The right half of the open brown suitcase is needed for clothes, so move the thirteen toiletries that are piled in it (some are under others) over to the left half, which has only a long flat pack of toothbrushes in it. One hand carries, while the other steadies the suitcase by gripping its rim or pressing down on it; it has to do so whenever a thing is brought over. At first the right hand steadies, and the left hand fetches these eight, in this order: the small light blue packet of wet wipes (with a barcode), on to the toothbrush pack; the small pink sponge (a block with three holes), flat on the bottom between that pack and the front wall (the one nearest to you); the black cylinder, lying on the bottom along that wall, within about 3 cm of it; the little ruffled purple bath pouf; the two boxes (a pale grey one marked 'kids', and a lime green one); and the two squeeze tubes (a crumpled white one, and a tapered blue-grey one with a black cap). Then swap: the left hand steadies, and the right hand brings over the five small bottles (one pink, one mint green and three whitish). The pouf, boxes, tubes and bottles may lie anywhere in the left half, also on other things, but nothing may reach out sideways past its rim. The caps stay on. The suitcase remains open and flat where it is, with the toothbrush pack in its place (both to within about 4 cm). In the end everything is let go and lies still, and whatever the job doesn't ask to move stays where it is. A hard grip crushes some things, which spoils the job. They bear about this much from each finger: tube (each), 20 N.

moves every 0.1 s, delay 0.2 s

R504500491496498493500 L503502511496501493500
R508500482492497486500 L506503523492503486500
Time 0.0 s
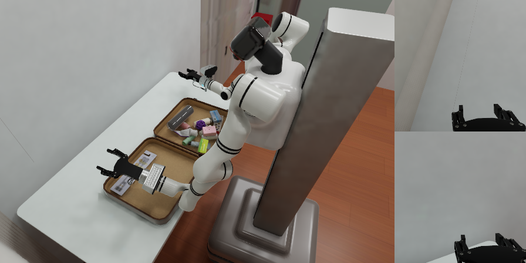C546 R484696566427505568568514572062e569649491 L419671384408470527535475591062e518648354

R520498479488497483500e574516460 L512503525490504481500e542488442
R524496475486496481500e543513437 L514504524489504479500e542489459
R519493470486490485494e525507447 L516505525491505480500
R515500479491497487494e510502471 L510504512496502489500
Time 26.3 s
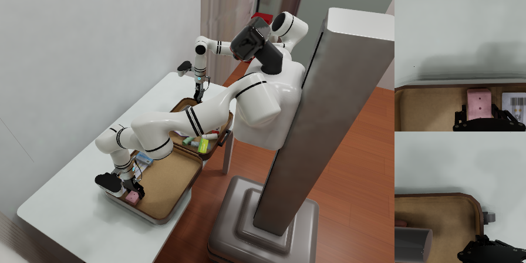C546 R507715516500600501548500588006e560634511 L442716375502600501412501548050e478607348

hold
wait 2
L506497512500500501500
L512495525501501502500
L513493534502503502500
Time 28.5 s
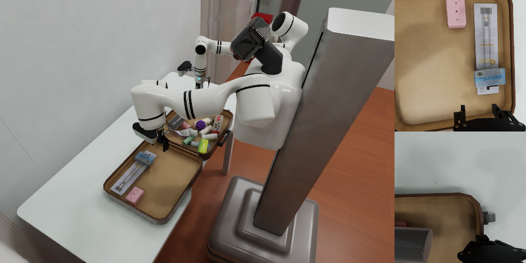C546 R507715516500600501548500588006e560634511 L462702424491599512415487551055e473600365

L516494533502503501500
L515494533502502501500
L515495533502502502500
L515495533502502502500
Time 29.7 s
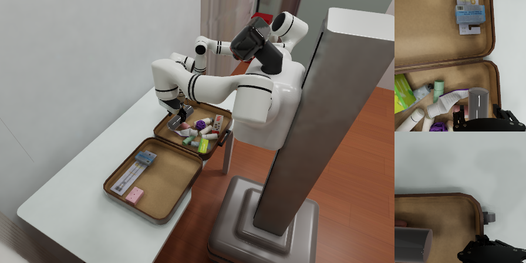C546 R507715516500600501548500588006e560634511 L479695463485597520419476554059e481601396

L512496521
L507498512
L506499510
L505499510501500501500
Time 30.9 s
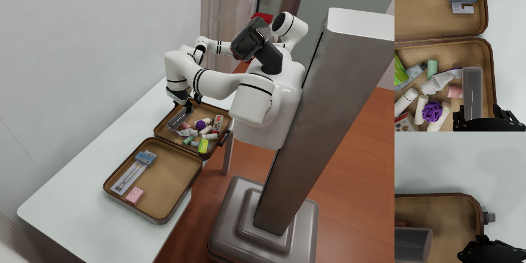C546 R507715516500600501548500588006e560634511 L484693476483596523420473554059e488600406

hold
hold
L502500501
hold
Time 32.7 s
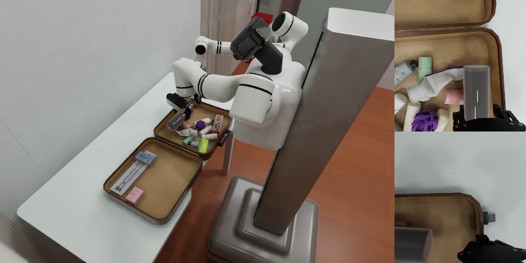C546 R507715516500600501548500588006e560634511 L483707479483596524421472555059e495609410

L500503499500500500471
L499501498500500500481
L499501498499500500484
L499501498499500500484e500496502
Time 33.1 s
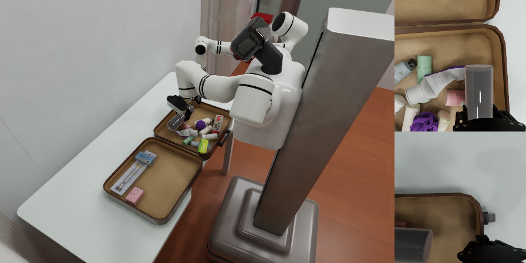C546 R507715516500600501548500588006e560634511 L483709480483596524421472555047e496610410

L499501498500500500484
L499491499
L499482498
L497470501
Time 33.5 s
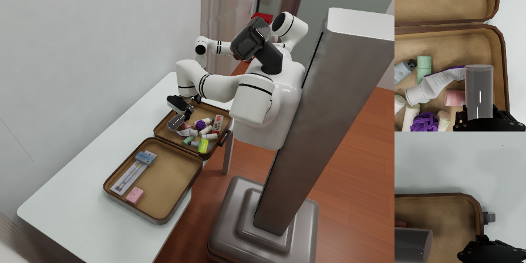C546 R507715516500600501548500588006e560634511 L483709480483596524421472555047e496609411

L496464501
L496476501
L496491500
L498499500
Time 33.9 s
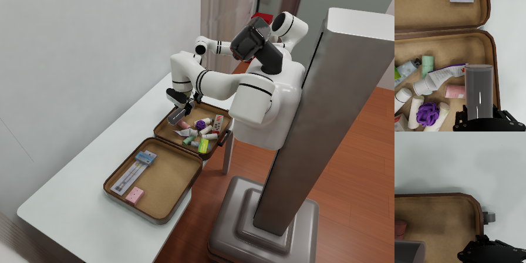C546 R507715516500600501548500588006e560634511 L484698479484596524421473555047e492603409

hold
hold
hold
hold
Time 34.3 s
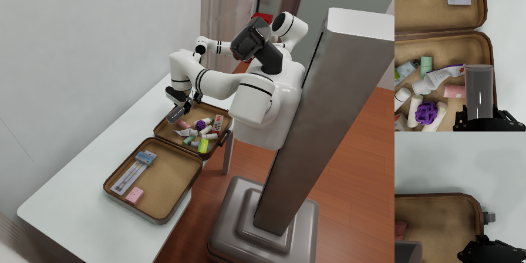C546 R507715516500600501548500588006e560634511 L483697479484596524421473555047e491602409

hold
L498500485499499500490
L498501470498499499490
L495502462497499498490
L493502463498498498490
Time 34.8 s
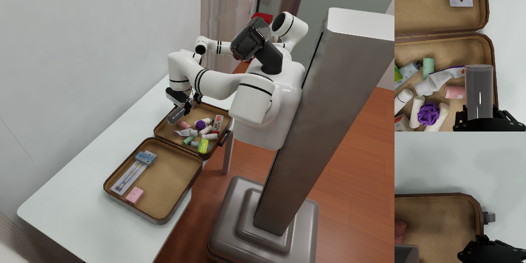C546 R507715516500600501548500588006e560634511 L484697478484596524421473555047e490602408

L494502463498498499490
L495502463498498499490
L495502463498499498490
L494502462498499498490
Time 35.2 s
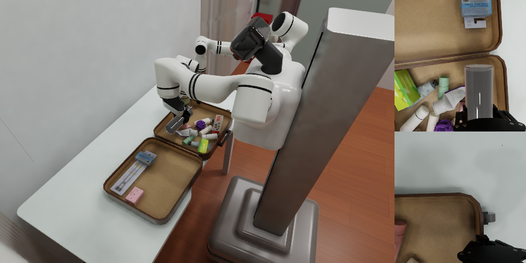C546 R507715516500600501548500588006e560634511 L483698461486597520419477554047e481601396

L494502462498498499490
L495502463498498499490
L496502463498498498490
L495502462498498498490
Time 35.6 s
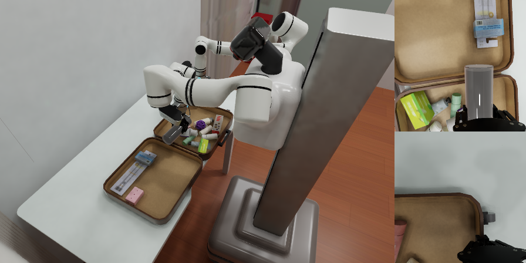C546 R507715516500600501548500588006e560634511 L481699447488598518418480554047e476600385

L495502463498498498490
L495502463498498498490
L496502463
L497503462498499498490
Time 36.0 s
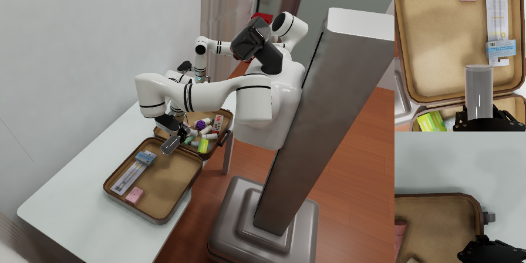C546 R507715516500600501548500588006e560634511 L480700432491598515416484553047e473598373

L497502463498498498490
L497502463498498498490
L497502463498498498490
L496502462498498498490
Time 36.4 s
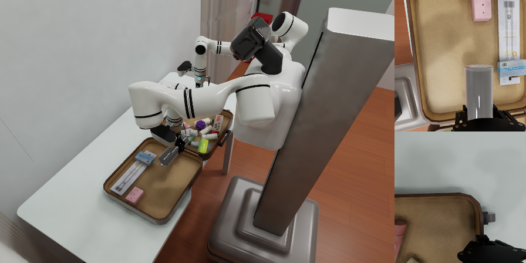C546 R507715516500600501548500588006e560634511 L479700417493599512415488552047e473596361

L497502462498498498490
L498502462498498498490e508498469
L498502463498498498490e509498469
L498503461497497498490
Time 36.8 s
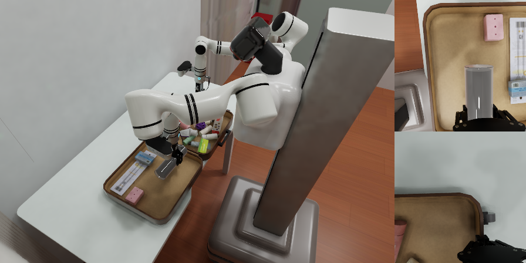C546 R507715516500600501548500588006e560634511 L478701403495599509414491551047e475593349

L498503462498498498490
L499503463
L499505462498497498490
L499506462497497498490
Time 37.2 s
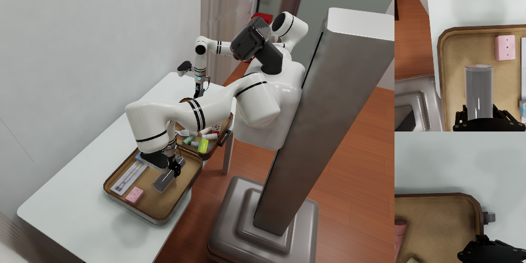C546 R507715516500600501548500588006e560634511 L476702388497600507414494550047e478591338

L497514467497497498490
L498521471497497497490e509514488
L500526484499498498490e506522493
L505528494
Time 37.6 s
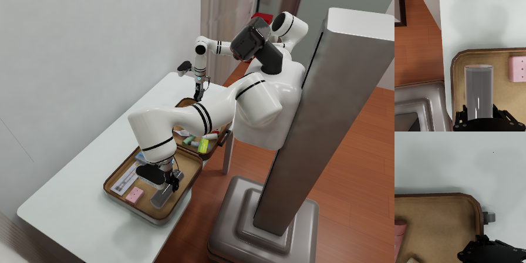C546 R507715516500600501548500588006e560634511 L475706374500600503412498548047e482590331

L505518500
L503510502
L501508501
L502506500500500500514
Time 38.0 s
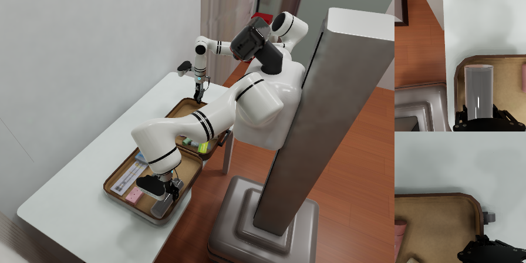C546 R507715516500600501548500588006e560634511 L475714371501600503412499547047e484597330

L502503501500500499507e503507498
L502501501500500499505e503506498
L503502499
L503502499
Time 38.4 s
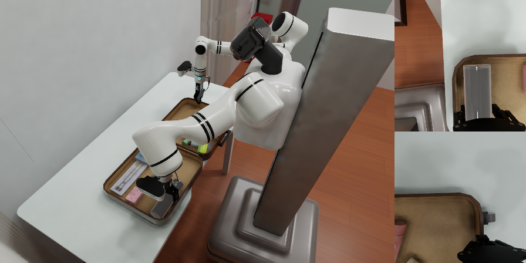C546 R507715516500600501548500588006e560634511 L475716372501600503412499547055e484599330

L502501500
L502482501
L501464500
L497473498
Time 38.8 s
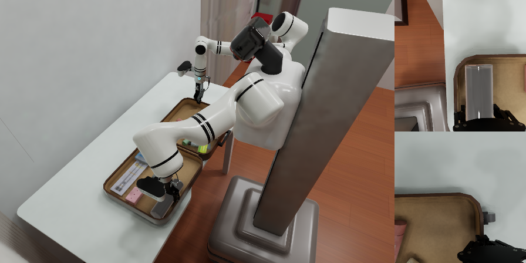C546 R507715516500600501548500588006e560634511 L476715372502600503412500547054e484598329

L496491496
hold
hold
hold
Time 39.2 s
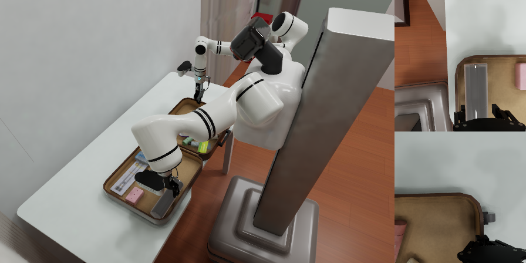C546 R507715516500600501548500588006e560634511 L476707371501600503412500547054e484592328

L504495509500508502500
L507491518500516504500
L509491529501518504500
L511493533501516504500
L513495536501513503500
L513497536501512502500
